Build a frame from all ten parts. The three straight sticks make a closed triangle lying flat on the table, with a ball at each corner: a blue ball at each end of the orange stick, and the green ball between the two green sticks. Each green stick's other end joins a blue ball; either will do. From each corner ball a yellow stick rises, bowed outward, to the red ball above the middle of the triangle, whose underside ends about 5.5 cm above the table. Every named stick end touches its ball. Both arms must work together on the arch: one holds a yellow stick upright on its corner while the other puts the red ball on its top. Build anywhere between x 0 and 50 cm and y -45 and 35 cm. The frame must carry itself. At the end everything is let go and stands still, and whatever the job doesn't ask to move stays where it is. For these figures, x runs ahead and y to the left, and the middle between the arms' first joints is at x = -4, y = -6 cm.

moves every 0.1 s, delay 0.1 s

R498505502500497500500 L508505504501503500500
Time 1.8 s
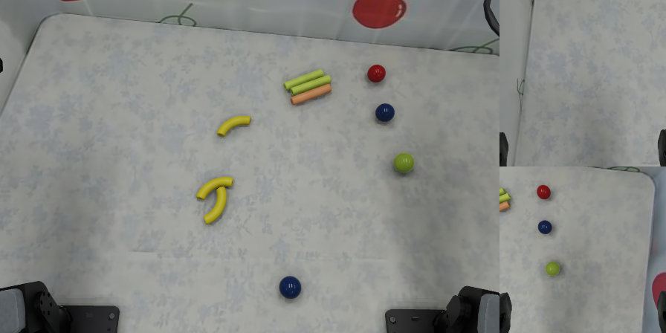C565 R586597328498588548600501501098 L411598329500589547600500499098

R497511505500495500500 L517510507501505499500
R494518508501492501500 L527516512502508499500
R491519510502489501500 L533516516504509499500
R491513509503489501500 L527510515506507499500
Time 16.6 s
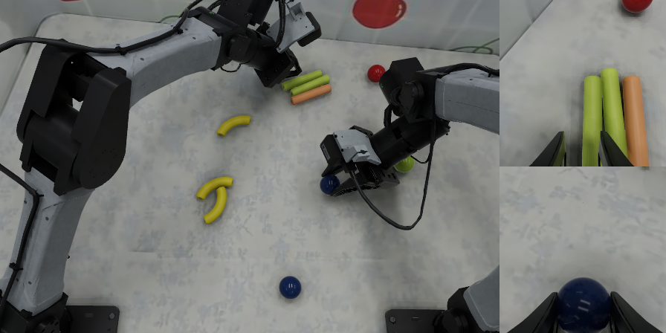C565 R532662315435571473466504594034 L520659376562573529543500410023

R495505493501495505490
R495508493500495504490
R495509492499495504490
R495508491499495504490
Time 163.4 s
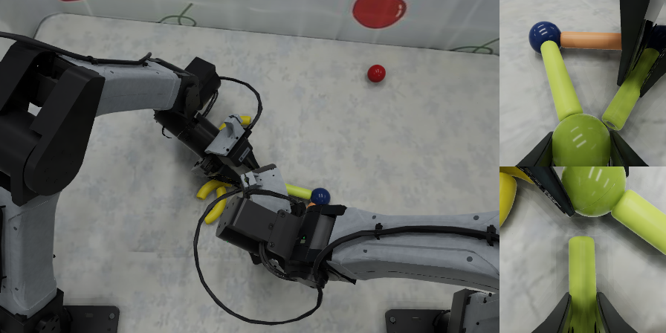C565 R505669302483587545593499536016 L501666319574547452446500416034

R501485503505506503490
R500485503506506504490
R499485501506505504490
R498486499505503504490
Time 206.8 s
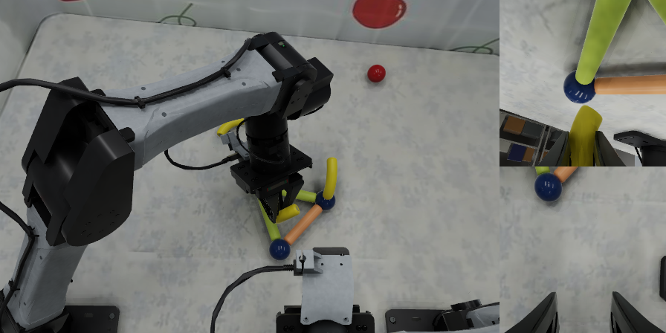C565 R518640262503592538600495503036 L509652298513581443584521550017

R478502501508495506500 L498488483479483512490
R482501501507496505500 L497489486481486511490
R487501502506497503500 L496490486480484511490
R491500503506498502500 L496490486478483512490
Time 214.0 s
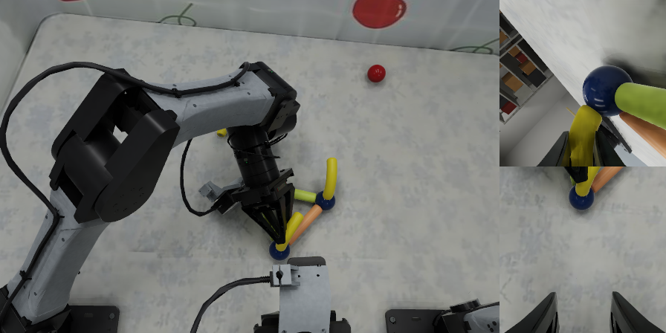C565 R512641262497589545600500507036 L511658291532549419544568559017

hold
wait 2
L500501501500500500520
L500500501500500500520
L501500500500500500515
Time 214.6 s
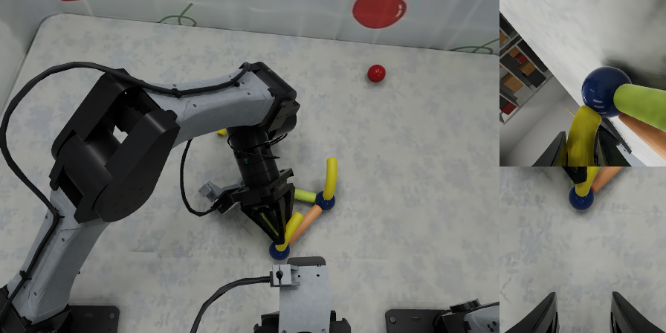C565 R512641262497589545600500507036 L511658292532550419544567559035

L501499500
L498493508
L494488517
L492486520502503498500
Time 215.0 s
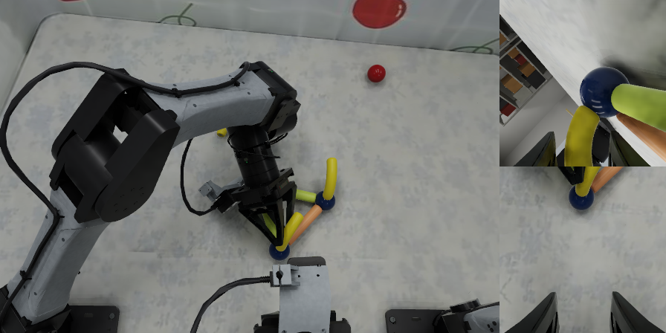C565 R512641262497589545600500507036 L511657293532550420545567560036

L489487519505506497500
L488490511508511495500
L487492504511515495500
L485493502512517495500
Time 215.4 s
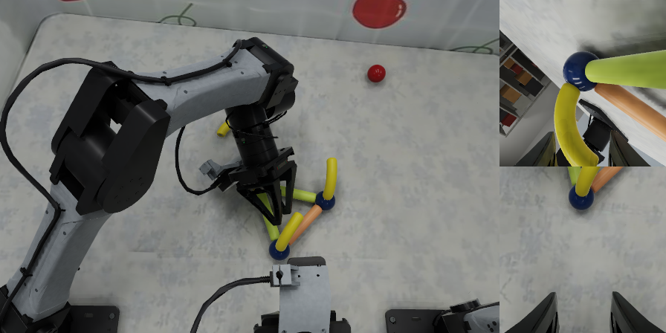C565 R512641262497589545600500507036 L510655300531557424553556563036

L485492502514518494500
L485489503515519492500
L485486505517520491500
R499499505500497500500 L486482507519520489500
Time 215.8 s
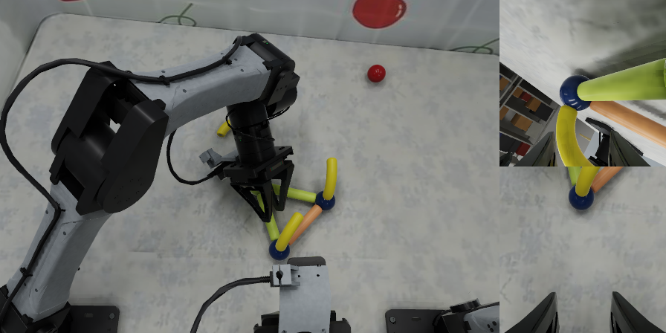C565 R512641262497589545600500507036 L507658302523564427563547561036

R498498511500494501500 L486480508520520488500
R495497518501488502500 L487481508520520487500
R491493524501484505500 L486486509521521487500
R487490529501480507500 L487490510521521487500
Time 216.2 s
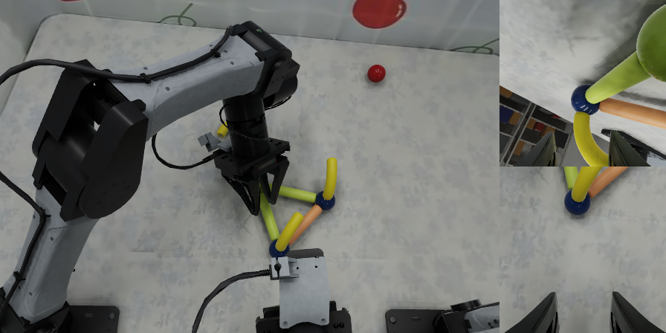C565 R513642266497589545599497513036 L502654304516575436578530555036

R483489532502477508500 L487492512522521486500
R480490534503474508500 L488491514522521485500
R478490534504472508500 L488491516523521485500
R476491533504471509500 L488491518523521485500
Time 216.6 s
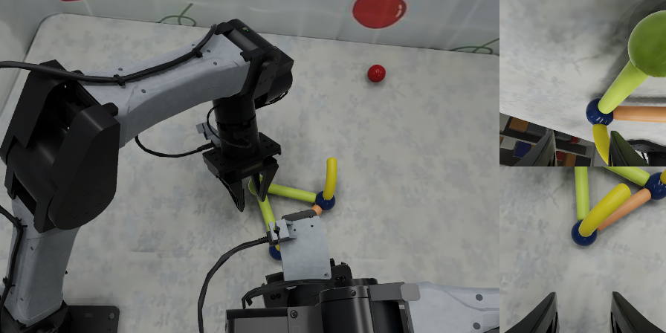C565 R513641278486589543595500530036 L497654306513584447589514543036

R475490532503470509500 L488491518523521485500
R473491531503470510500 L487491520523521485500
R472490531503469511500 L487491522524521485500
R471490530504468511500 L487491523524521485500
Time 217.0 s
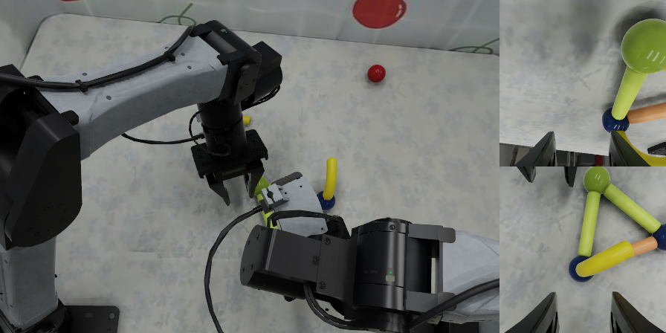C565 R511643289476589539586502550036 L492653308513590459596498527036

R470489531504468512500 L488491523524521485500
R469488531505468513500 L488491524524521485500
R470489531505468513500 L488491524525521485500
R470492531506468512500 L488491525525521484500
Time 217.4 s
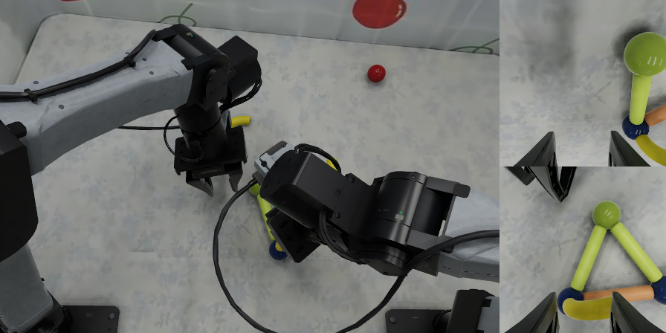C565 R509643300463588531573507568036 L486653311517595472598485509036

R470494531506467512500 L489490525526522484500
R470493532506467512500 L490489526526522484500
R470490534507468513500 L491489527526522485500
R468485536508468515500 L491488527526522485500
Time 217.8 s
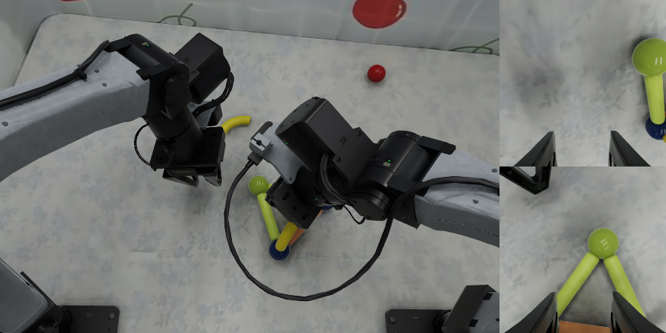C565 R508649309456588518555510583036 L479653314524596485596474488036

R467483538509468516500 L490489527527522485500
R469485538510468516500 L490488526527522485500
R471488537509469515500 L492486526527523484500
R473490536509469515500 L494485526528523484500
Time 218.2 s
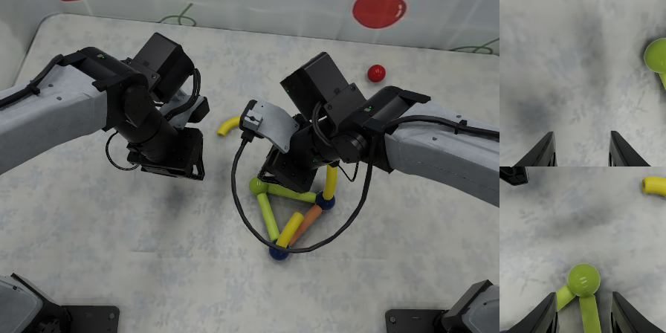C565 R503651321447584507532512594036 L472653318532595497590469468036

R475491536509470514500 L495485526528523484500
R478494534508470514500 L495484525528524484500
R480497533507470513500 L496483526528524484500
R482499531506470512500 L496482525529524484500
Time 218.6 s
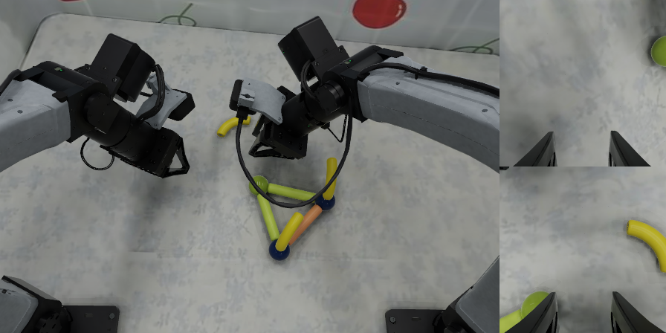C565 R499653332441580498511511599036 L467653322541591505581467451036

R483501530505471511500 L496482523529525484500
R486502526504472511500 L497480522529524484500
R488501521503475510500 L499480522528523485500
R491500514502479509500 L502480519525520487500
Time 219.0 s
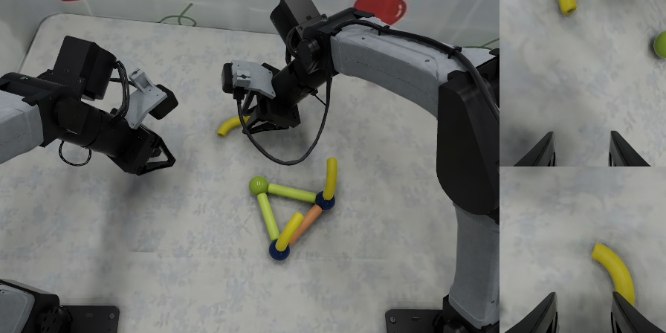C565 R496658344438577486486507599036 L462653326552585512567468433036

R492498508501483509500 L503480517524519488500
R493497506501486508500 L502481515523517489500
R493497506500488508500 L501483514521515489500
R494497507500490507500 L502484513519514490500
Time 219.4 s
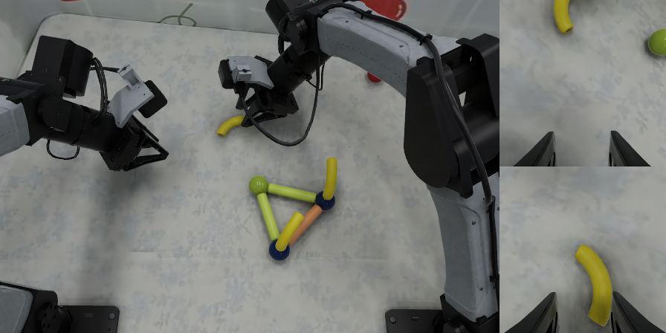C565 R494660349439576477470505595036 L460652329561577516554474420036

R495496504500493507500 L504485512516511492500
R495496503499494506500 L504487511516511492500
R494496504499494507500 L502488511516511492500
R493497508500493507500 L499490512516511492500
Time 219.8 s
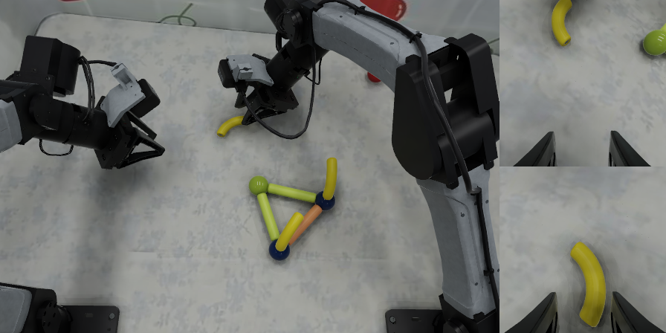C565 R494661350440575474465504594036 L459650330566573517548477415036

R495498506499494507500 L500490511515510493500
R496497503499496506500 L503490509513508494500
R496494501499497506500 L505490508511507495500
R495493500499498506500 L505490507510505495500
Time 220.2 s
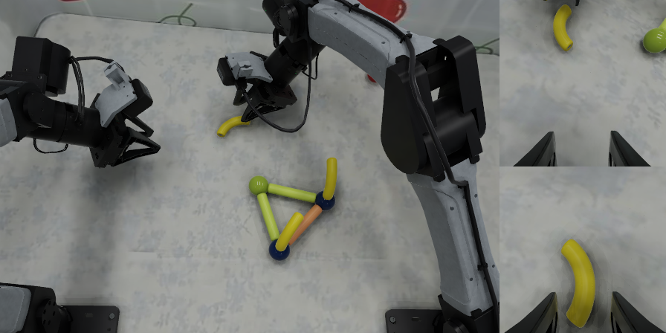C565 R494662352440575471461504592036 L458650331569570518542481411036

R494493502499499506500 L504491507509504496500
R494494502499499506500 L504491507508503496500
R494494502499499506500 L503492507507503497500
R496495502500499505500 L502494505505502498500
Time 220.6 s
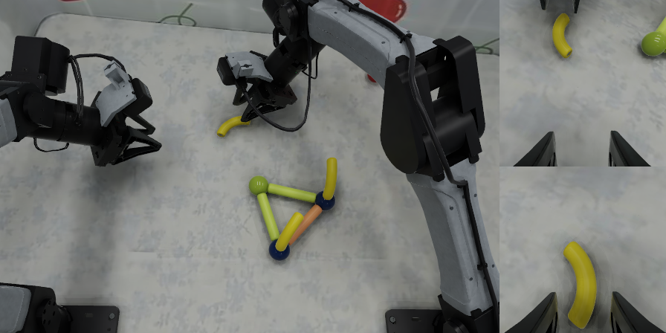C565 R493661352439574470460503591036 L459649332571567519539485409036

R498497501500500503500 L501496503503501499500
R499498501 L500497502
hold
hold
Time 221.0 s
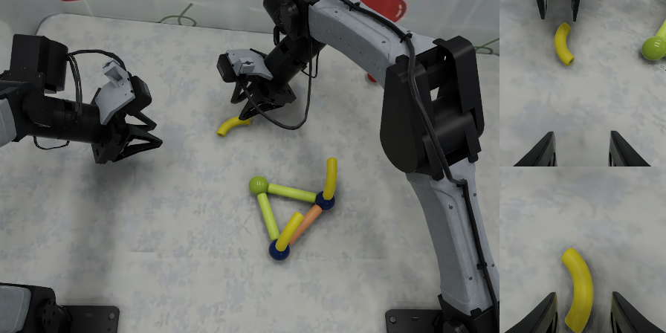C565 R493660352437572470459503591036 L459648333572566520538487408036

hold
hold
R496506499500500500500
R493512496500499501500
R491517494
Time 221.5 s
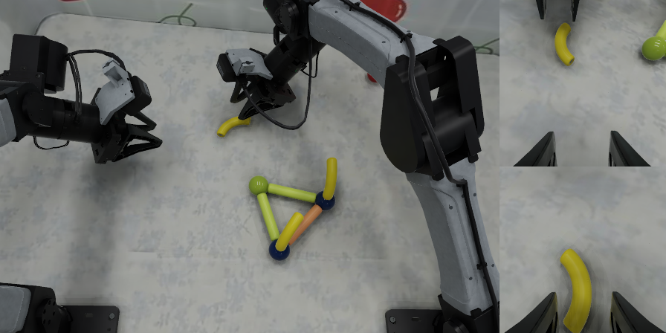C565 R492661352436571471459501591036 L459648333572566520538487408036

R491520492
R490518493
R490512494
R491511494
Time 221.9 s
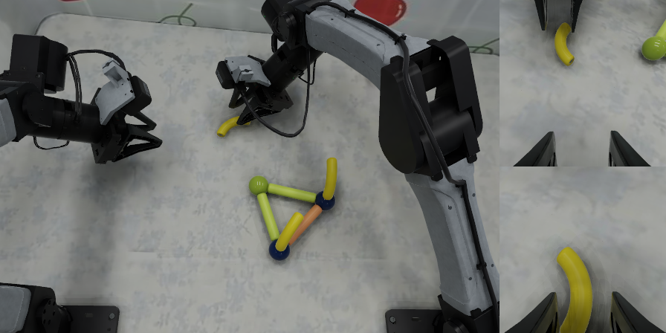C565 R491665352436571471459501591036 L459648333572566520538486408036

R493512494
R494514494
R494512494
R494512493
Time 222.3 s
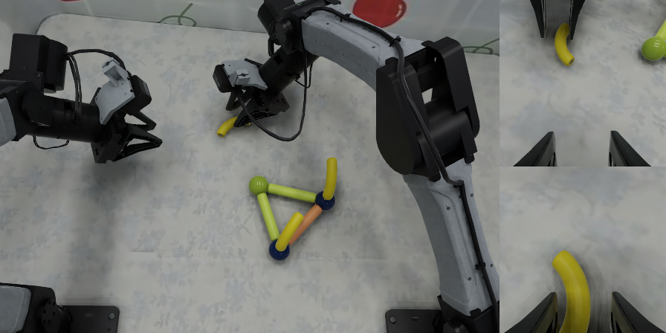C565 R490667352436571471459500591036 L459648333572566520538486408036

R494513493
R495511493
R496509494
R496507494
